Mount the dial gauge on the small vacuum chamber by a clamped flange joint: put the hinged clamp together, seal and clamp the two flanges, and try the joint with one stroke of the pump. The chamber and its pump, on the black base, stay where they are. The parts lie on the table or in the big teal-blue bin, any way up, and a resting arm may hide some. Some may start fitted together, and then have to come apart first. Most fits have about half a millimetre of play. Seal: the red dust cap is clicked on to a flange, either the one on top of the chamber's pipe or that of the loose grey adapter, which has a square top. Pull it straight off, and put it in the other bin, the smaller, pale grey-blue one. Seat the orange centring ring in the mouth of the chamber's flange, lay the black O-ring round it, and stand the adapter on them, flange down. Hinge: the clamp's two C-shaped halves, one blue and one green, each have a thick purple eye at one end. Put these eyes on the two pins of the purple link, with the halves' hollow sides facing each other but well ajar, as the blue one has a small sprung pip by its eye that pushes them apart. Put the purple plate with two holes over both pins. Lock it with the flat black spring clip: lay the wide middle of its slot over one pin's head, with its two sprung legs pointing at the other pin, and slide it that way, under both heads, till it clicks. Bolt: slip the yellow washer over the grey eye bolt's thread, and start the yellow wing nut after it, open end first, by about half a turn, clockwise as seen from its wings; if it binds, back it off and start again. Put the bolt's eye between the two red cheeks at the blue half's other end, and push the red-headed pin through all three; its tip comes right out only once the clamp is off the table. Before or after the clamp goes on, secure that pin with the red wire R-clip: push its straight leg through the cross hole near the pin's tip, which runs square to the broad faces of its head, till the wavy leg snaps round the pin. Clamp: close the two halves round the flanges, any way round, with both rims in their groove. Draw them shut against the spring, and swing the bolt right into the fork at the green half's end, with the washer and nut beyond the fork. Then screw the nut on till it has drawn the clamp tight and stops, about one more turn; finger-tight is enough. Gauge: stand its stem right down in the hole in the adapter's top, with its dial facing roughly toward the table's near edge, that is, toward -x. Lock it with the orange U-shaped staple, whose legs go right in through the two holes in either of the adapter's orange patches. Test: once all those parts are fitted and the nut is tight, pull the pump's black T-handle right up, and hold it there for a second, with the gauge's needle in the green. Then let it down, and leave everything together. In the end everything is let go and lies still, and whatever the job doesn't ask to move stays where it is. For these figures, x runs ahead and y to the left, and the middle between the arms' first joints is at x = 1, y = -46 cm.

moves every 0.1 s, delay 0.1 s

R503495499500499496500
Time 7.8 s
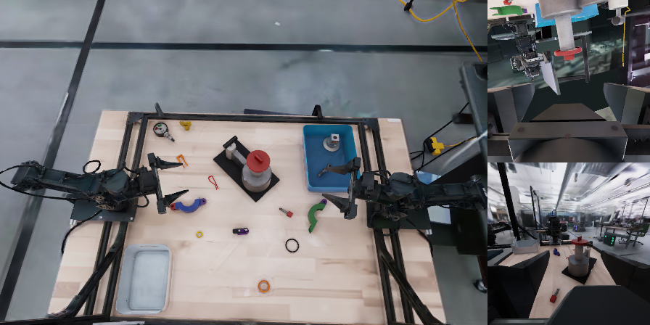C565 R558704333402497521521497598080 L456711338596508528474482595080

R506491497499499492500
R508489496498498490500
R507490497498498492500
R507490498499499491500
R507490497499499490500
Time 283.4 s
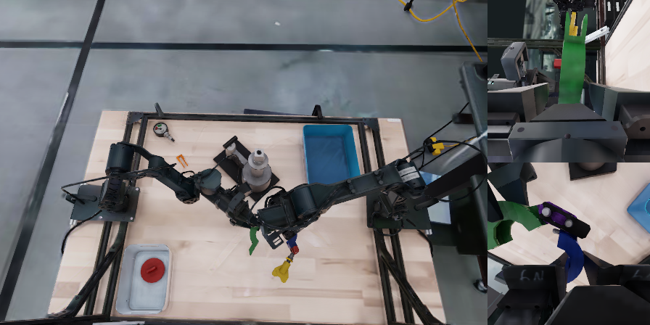C565 R535719300500600500580500560019 L512716300580500440500600500046

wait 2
L500500500500500500460
L500499500500500499460
L500500500500500500467
L500501500500500500476
L500500500500500500477
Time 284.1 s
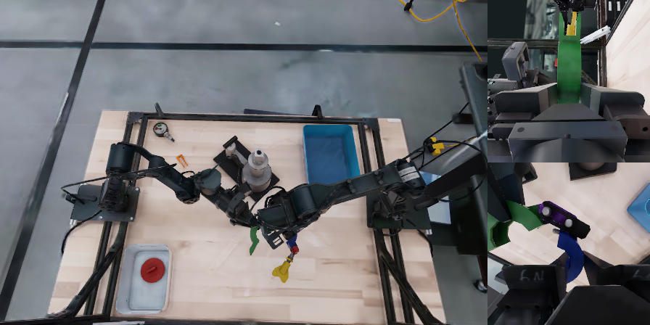C565 R535719300500600500580500560019 L513716300580500440500600500024

L500501500500500500477
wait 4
R500500500500500500514
R500501501500500500514
R500500500500500500512
L500498500
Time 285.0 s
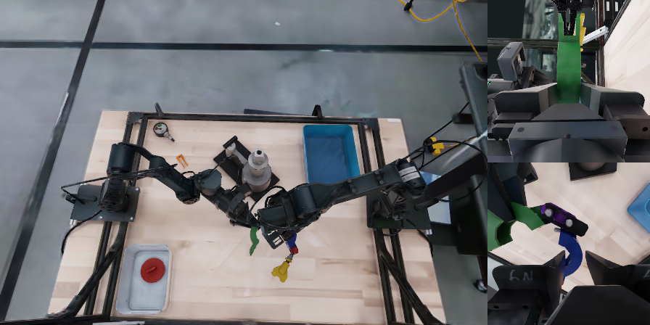C565 R535719300500600500580500560031 L512717300580501440499600500024

L500498500
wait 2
R500495500
R500489500
R500485500
R501485500
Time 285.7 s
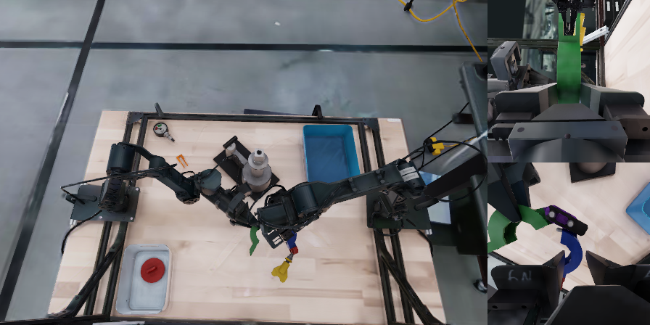C565 R535715300500600500580500560031 L512716300580500440500600500024

R500487500
R501488503501500501500
R502488505502499502500
R502487506503499502500
R502486507503499502500
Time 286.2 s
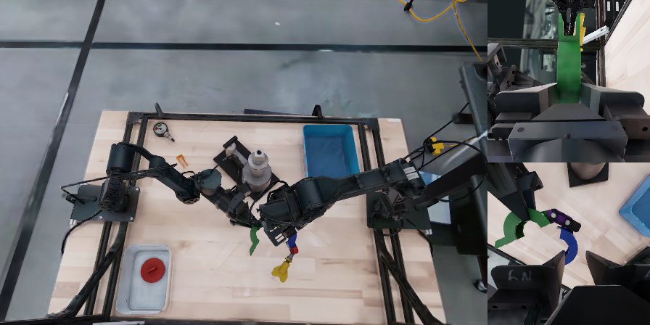C565 R536709302498600502580500560031 L512716300580500440500600500024

R502486507502499502500
R502486506502499502500
R501488505502499502500
R502488508503499502500
R503489510504499502500
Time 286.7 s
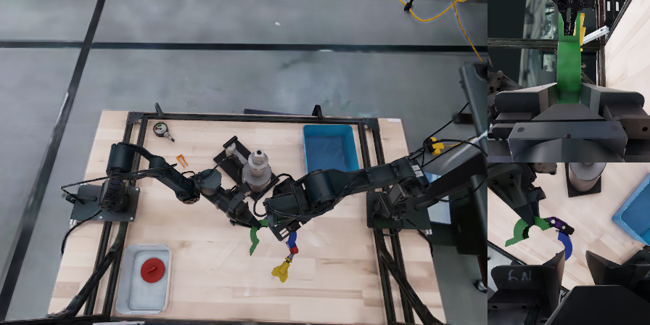C565 R537703304493600505578502562031 L512716300580500440500600500024

R504488511505499502500
R503489511505498502500
R503489511505498502500
R504489511505498501500
R503491510504499501500
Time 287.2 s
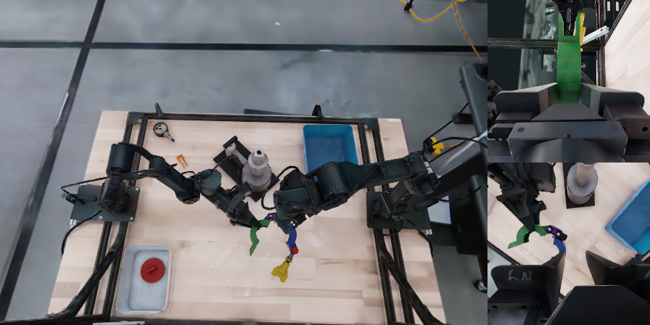C565 R538698310487599511576503564031 L512716300580500440500600500024

R503490509504499501500
R503490510504499501500
R503489511505499502500
R504489511505499502500
R504488511504499502500
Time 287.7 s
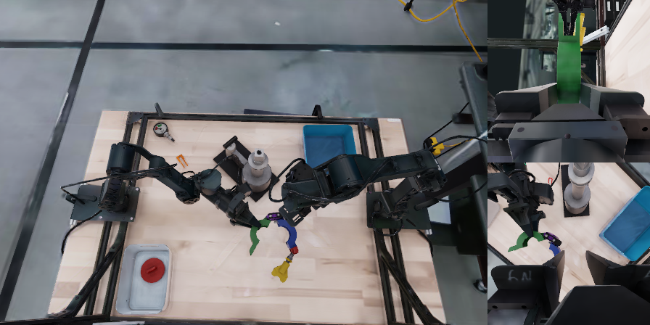C565 R540693315481596518575502567031 L512716300580500440500600500024

R504489511504498502500
R503490509504499501500
R502491508504499501500 L499495503
R502491509504499501500 L499489506500499500490
R503490510504499502500 L499487508500498500490
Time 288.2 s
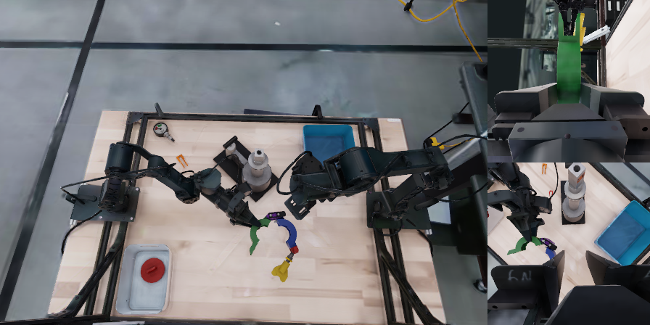C565 R541689320476594523572502569031 L512714301580500441500600500024

R504490510504499502500 L498488506500498500490
R504490510504499502500 L498487506
R503490510504498502500 L498487507500498501490
R503490510504498503500 L498487507
R502493507503499502500 L499490506
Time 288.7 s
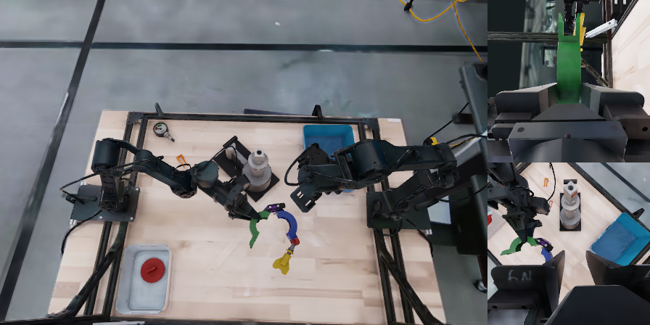C565 R543684325470591528570501571031 L512707305582500443499600500024

R502493507503499502500 L498491506500499500490
R503492509503499503500 L498489507500498500490
R504491510504499503500 L498487508
R503491510504499503500 L498488508500498500490
R502491510504498503500 L498488508
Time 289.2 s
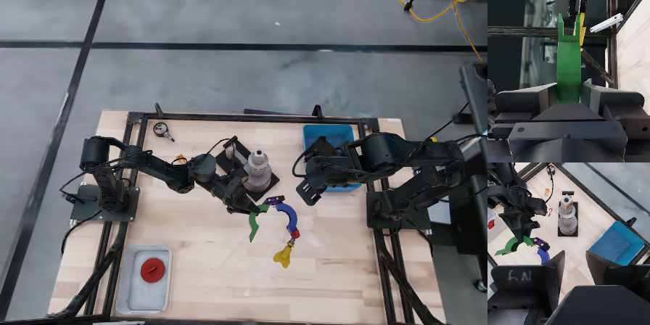C565 R544680329466588533569500573031 L511702308584500445500600500024

R503491510504498503500 L498487508500498500490
R503491510504498503500 L498487508
R502493507503499503500 L499491506500498500490
R502493507503499503500 L499493508500497500490
R503492508503499503500 L498493511500496500490
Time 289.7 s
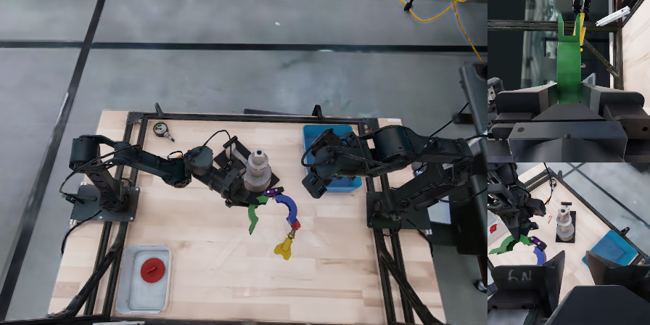C565 R545676333461585536567499574031 L510697311585500447500600500024

R503491510503498503500 L497493514500496501490
R503491510504498503500 L497493513500496501490
R503490510504498503500 L497493513500496500490
R503490510504499503500 L497493513500496500490
R503490510504499504500 L497493513500497500490
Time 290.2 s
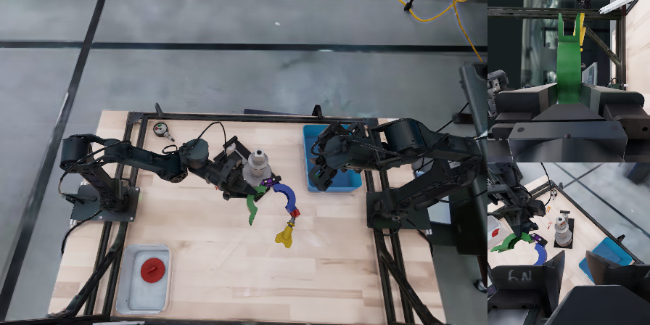C565 R546671338455580540565498576031 L509693318589501454499600500024

R502493507503499503500 L499495509
R501497503 L498498510500497500490
L497499512500496500490
L497500515500495501490
L497500515500495501490
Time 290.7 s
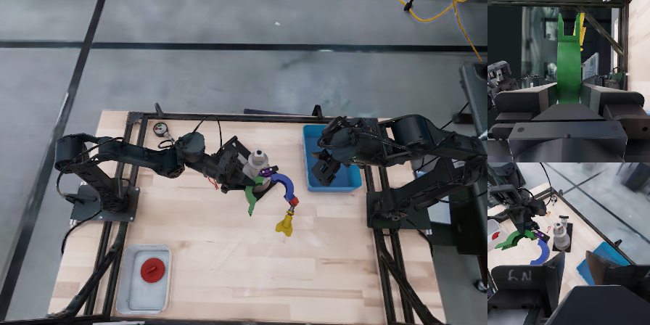C565 R547669340453578542564498577031 L508691324591501459499600500024

L497500515500495500490
L497499515500495500490
L497499515500495500490
L498500511500496500490
L498500511500496500490
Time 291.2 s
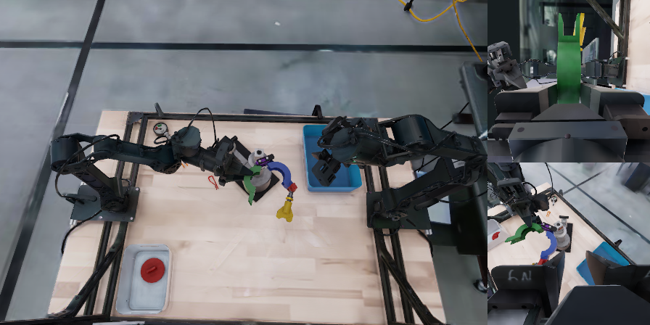C565 R547669340453578542564498577031 L506691332594502467498600500024

L497501513500496500490
L496500515500496500490
L497501515500496501490
L497500515500496500490
L497501515500496500490
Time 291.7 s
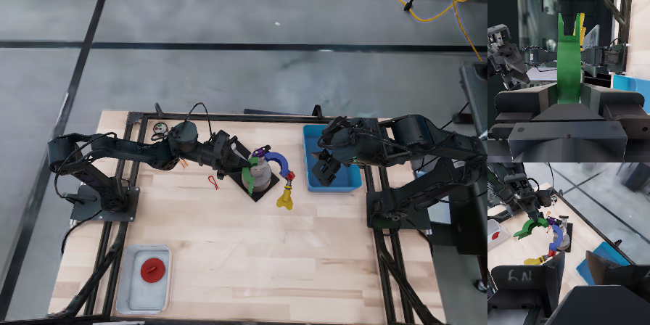C565 R547669340453578542564498577031 L505691338596502473498600500024

L497500514500496500490
L497501511500496501490
L498501510500497501490
L498500510500498500490
L498500510500498500490
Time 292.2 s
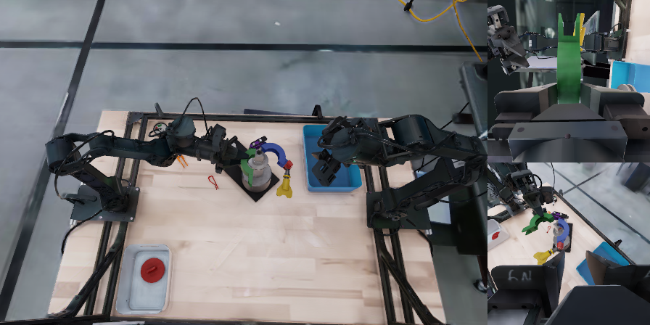C565 R547669340453578542564498577031 L503691345598502480498600500024

L498501508500498500490
L498501507
L499501507500498500490
L499500507
L499500505
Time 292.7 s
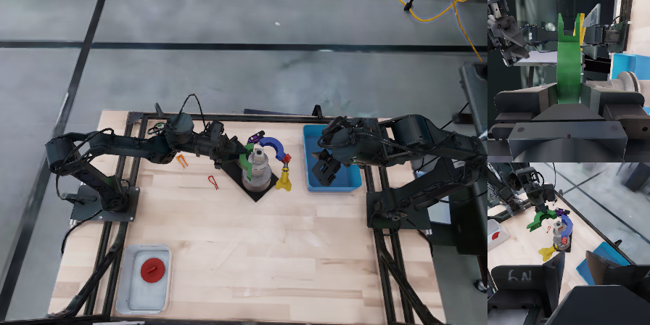C565 R547669340453578542564498577031 L503692348598502483498600500024

L499500505500499500490
L499500506
L499501505500499501490
L499501505500498501490
L499501505
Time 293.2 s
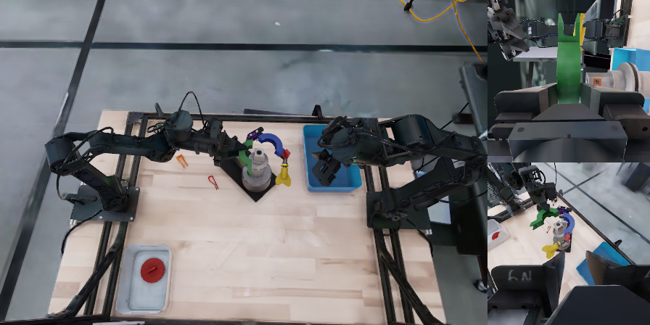C565 R547669340453578542564498577031 L502692351599503484497600500024

L499500504
L499500505500499500490
L500501504
L500501505
L499501505499499500490
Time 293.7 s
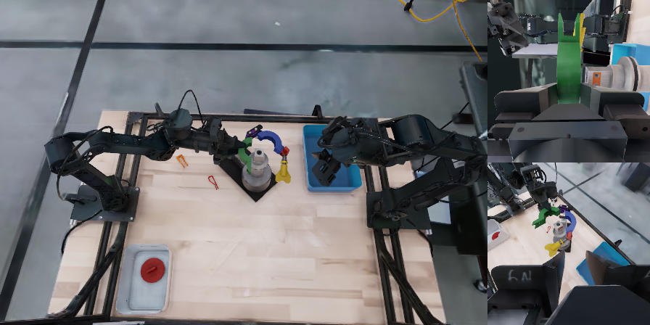C565 R547669340453578542564498577031 L502692353599503486497600500024

L499500503
hold
hold
hold
hold
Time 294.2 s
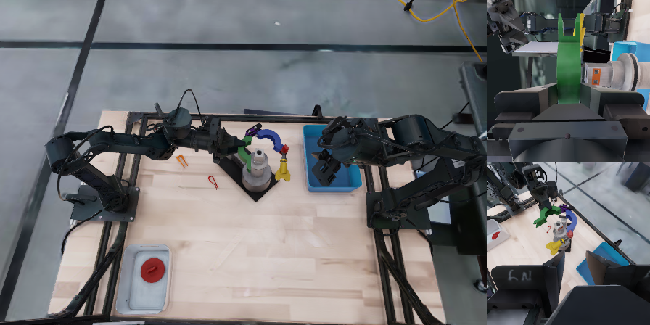C565 R547669340453578542564498577031 L501692354599502487498600500024

L500506501
L499512502501500499490
L499515502
L499515502
L499509501
L499509501
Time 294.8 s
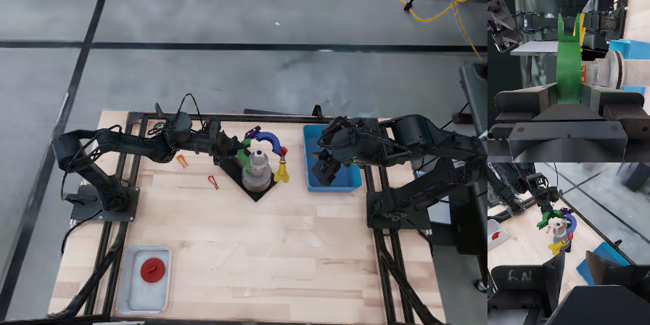C565 R547669340453578542564498577032 L501697355599502487499600500024

L499512501
L499515501
L499514501500500499490
L499510502
L499508501
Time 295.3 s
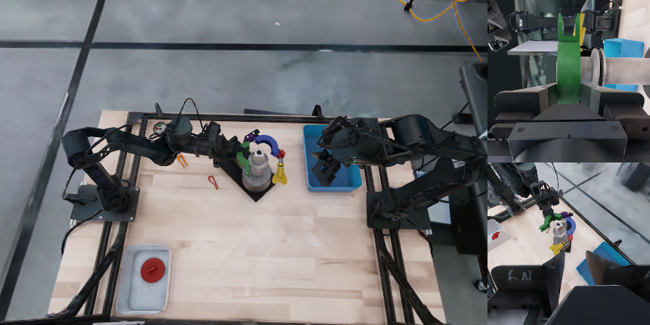C565 R547669340453578542564498577032 L500703355599500487500600501024

L500508500
L500510500
L500509500
L499508501
L499506501
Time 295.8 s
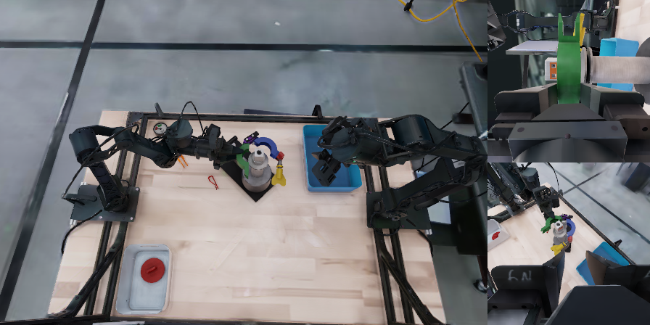C565 R547669340453578542564498577032 L500707356599500487500600500024

L500505500
L500506500
L500506500
L500505500
L500504500
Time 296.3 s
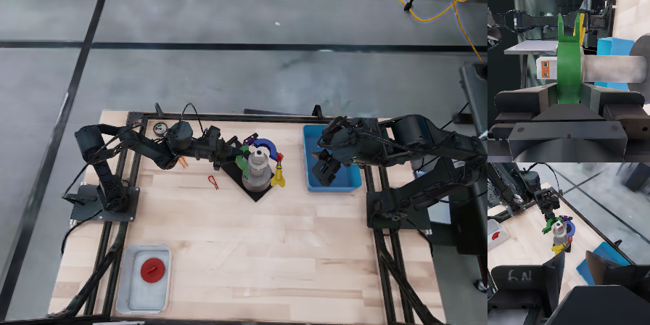C565 R547669340453578542564498577032 L500710356599500487500600500024

L500505500
L500506500
L500503500
L502502500
L504503500
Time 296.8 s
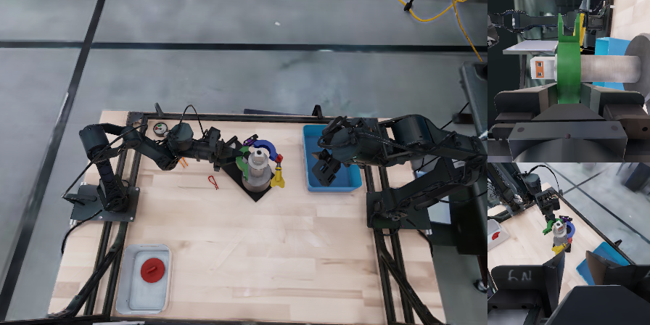C565 R547669340453578542564498577032 L500712356599501487499600500024

L504503500
L504503500
L504502500
L503501500
hold
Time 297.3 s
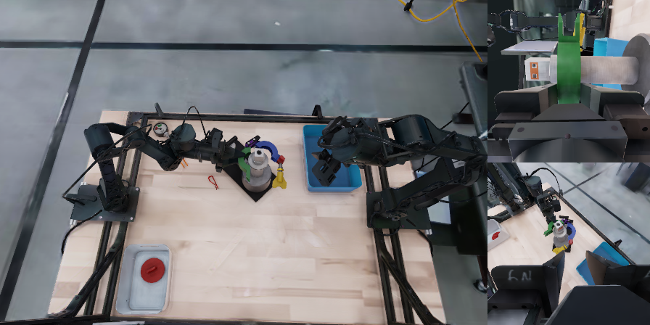C565 R547669340453578542564498577032 L502713356599501487499600500024

hold
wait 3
L502500500501500499490
L504500501
L505499500
L504499500
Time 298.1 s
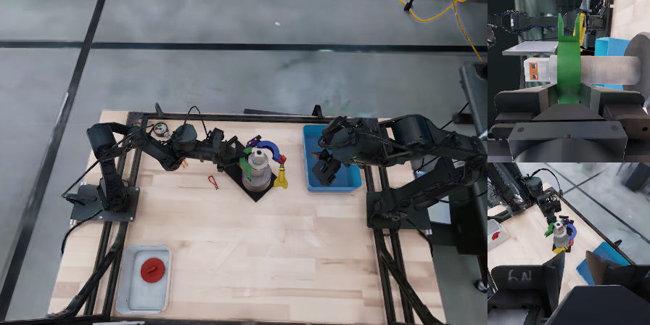C565 R547669340453578542564498577032 L503713356599500487500600501024

L504500500
L505501500
L505500499
L503500500
L503500500
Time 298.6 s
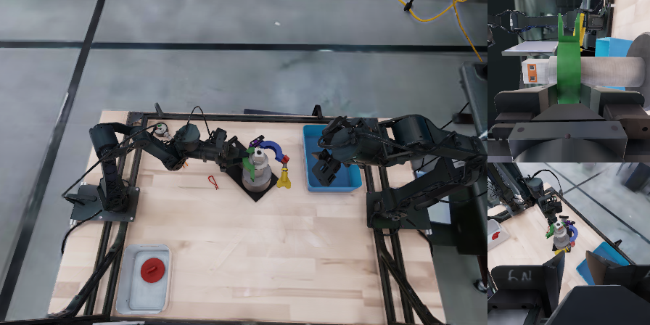C565 R547669340453578542564498577032 L505713356599500487500600501024

L504501500
L504500500
L503500500
hold
hold
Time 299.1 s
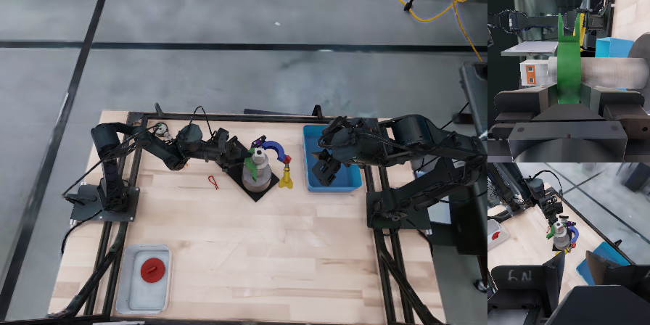C565 R547669340453578542564498577032 L506713356599500487500600501024

hold
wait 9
R498505503500499500469
R497510506500498500469
R496512509500498500482
R496511509
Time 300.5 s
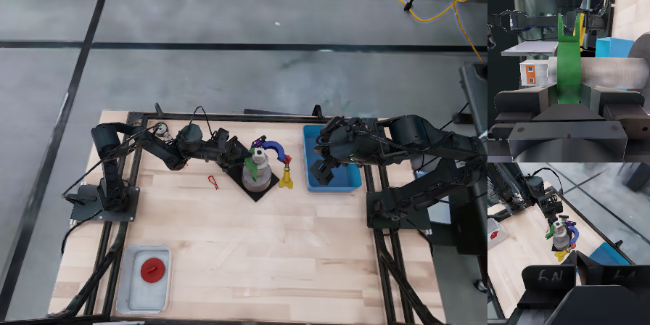C565 R546672342452578541563498578000 L506713356599500487500600501024

R496512508500499500500
R496512508500498500500
R496512508
R498508506
R497508506500498500500
